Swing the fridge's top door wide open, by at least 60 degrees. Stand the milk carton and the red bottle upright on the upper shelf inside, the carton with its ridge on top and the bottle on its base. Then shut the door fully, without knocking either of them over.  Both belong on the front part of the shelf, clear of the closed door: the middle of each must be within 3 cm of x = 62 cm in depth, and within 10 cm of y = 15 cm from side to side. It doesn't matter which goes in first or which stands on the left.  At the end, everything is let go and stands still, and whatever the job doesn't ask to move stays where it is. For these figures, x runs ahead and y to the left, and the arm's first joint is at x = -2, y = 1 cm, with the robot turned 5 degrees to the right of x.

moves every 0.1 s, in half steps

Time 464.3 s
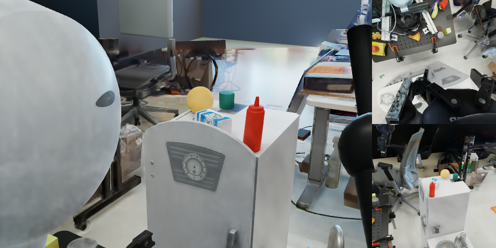C520 R500509394470595498431480569088e457435294

R500514514501488496500
R500526528503476491500
R500544548507462487500
R501556559507452484500
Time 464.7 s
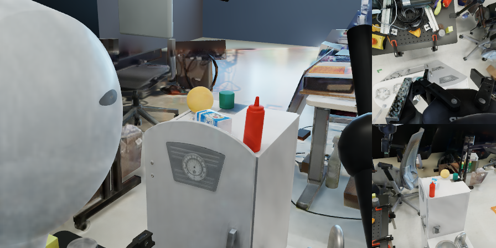C520 R500512398473596497423481561088e458435296

R502564566508446483490
R504566568510444482490
R504566568511444483485
R504564568514442483494
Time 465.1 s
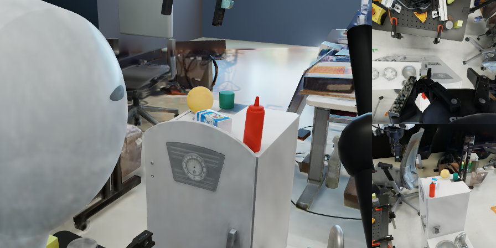C520 R500520407481598496410484541078e461434302

R504562568515442484489
R502562569515442484494
R502562569517444486488
R501562571517444486493
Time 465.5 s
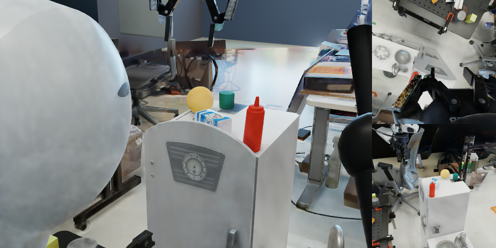C520 R499531418489599500401489510062e464435309

R502564572517442489488
R502564572518442490494
R502564572520442491488
R502566572520444494493
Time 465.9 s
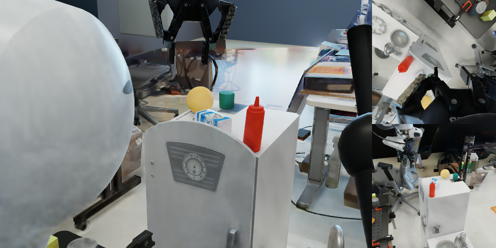C520 R500540429493600507402494481051e467436317

R501566574521444498491
R498564574521446501495
R501546557516460501500
R502538552514464503500
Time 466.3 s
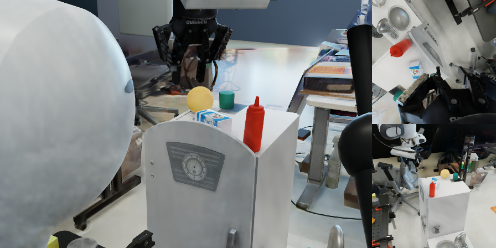C520 R500550436491599513409497458044e470437324

R501530551514468503500
R502524552514468503500
R502522549511472503500
R503514540509482503500
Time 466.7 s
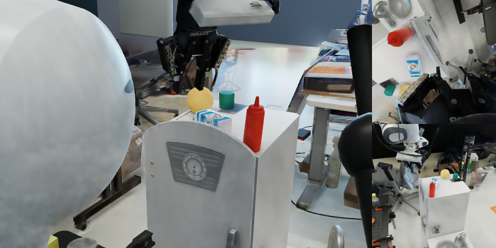C520 R500554440488598516416498447044e472439329

R503512537509484503500
R503510534509486503500
R503508531509486503500
R505510530509486503500
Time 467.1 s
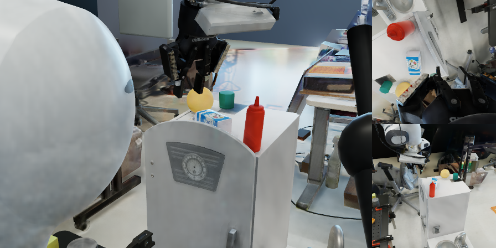C520 R500557443486598517420499440044e473440332

R505510530507486504500
R506510531507486504500
R507506527506490503500
R507502524506494503500
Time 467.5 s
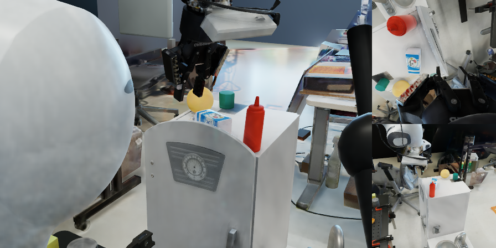C520 R500559445484597517423499436044e474441335

R506498520504496501500
R504496518
R504494516
R504494516
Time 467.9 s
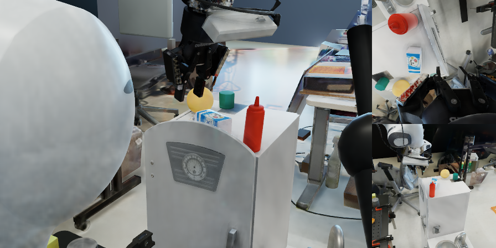C520 R500559446484597518424499435044e475442335

R504496513
R503498508
R501500504
hold
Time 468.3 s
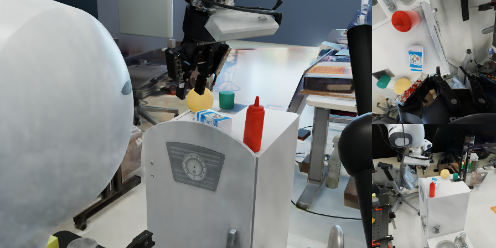C520 R501559447483597519424499435044e475442336

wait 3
R490518513499500499500
R480538526496500496500
R476566533494500494500
R476586536493502493500
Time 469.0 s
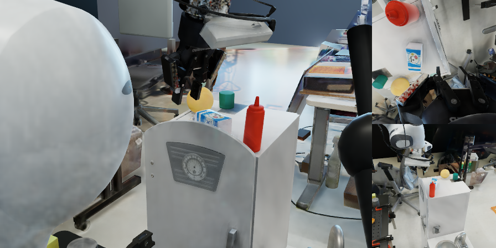C520 R498564450483597518425500434044e476444340

R481594534493502493500
R488598524493504493500
R493598516494504494500
R484572490494510494500
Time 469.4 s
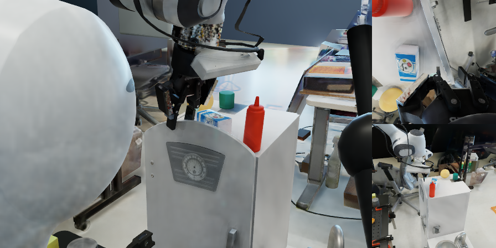C520 R496576453485597517425499434044e478449348

R471546469494516494500
R447518454493530493500
R427502440491538492500
R431492438491534492500
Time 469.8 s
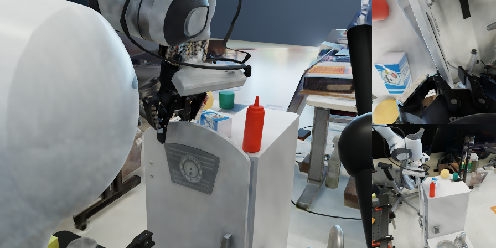C520 R489584451488598516417499445044e476450350

R423490436490538493500
R424488440490542493500
R440488450491538492500
R443488461491536492500
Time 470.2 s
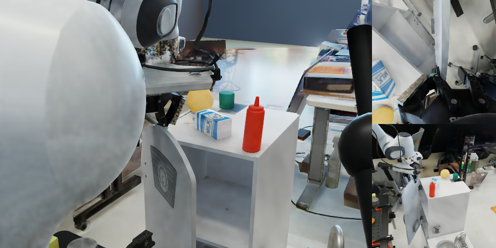C520 R478584447492599514408498461044e470448348

R450488471493532493500
R459488476494530494500
R466488478494526494500
R479488479496520493500
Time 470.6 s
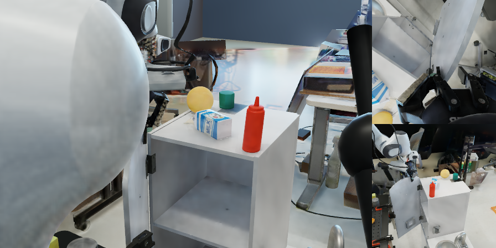C520 R471584447494599512404498473044e467447348

R484488479496518493500
R488488480496516496500
R487488482496516496500
R487488485496514496500
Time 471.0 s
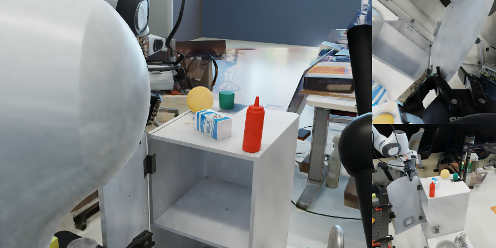C520 R469584447495599512402498479044e466447348

R486488486494514494500
R484488487494514494500
R487488487494510494500
R489488486494506497500
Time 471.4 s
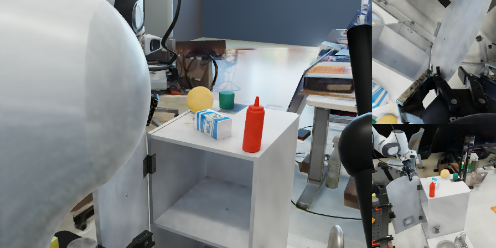C520 R468583447497599512401499485044e465447348

R489488486494504497500
R489490486494502497500
R489490486494502497500
R489490486494502497500
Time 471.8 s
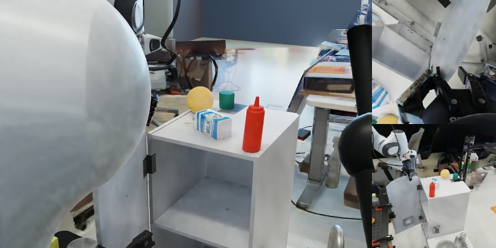C520 R468583447497599512401499486044e464447348

R490490487
R490490487
R490490490
R491492494
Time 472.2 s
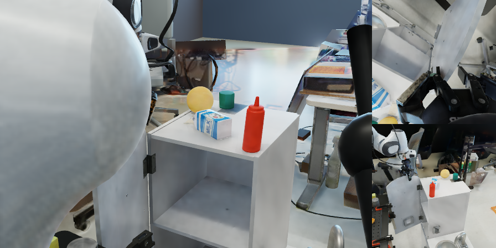C520 R467583446499600510401500487044e464447347

R491494494
R493494496
R491496497
R491496497
R504476493
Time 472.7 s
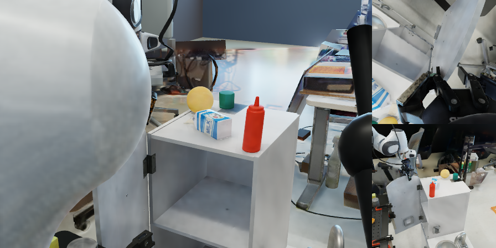C520 R467583446499600509401500487044e464447347

R515454487
R518420487504498501500
R521394490507496501500
R531396488514494503500
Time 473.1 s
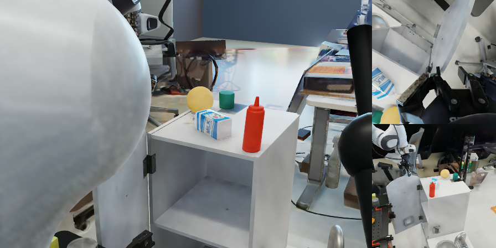C520 R467571446498599511401500486044e464443340

R544412481520492503500
R573446474528490505507
R599474468535490507507
R594494475533492504507
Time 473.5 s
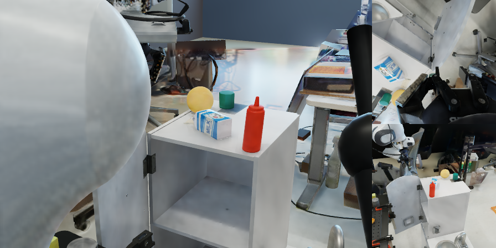C520 R472560444493597522402497482049e465438329

R607506473535494501511
R610508476538494501508
R592510483531496500507
R600510481530496495506
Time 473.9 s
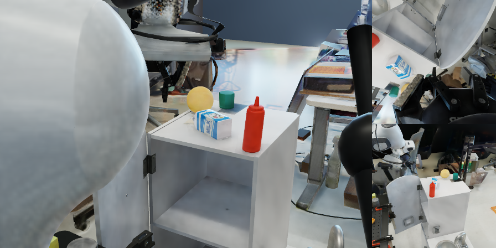C520 R481560442487592537402495479059e466437325

R606508481530498495506
R616510479535498495511
R628512475535500495506
R640512472538502495514
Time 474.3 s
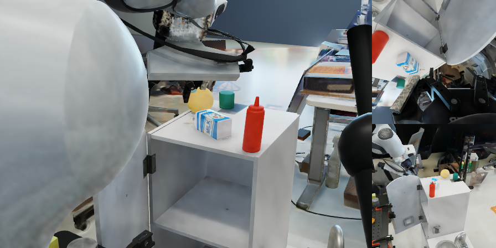C520 R489560441483585549403494476070e467437325

R647512470538502495510
R630510476532502495508
R633510479534504497500
R633512479535506498500
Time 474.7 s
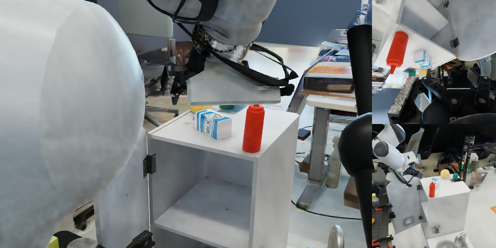C520 R503560438480574565403496475080e471437324

R626516477531508497500
R626524475527510495500
R614532475521512496500
R603536475518512496500
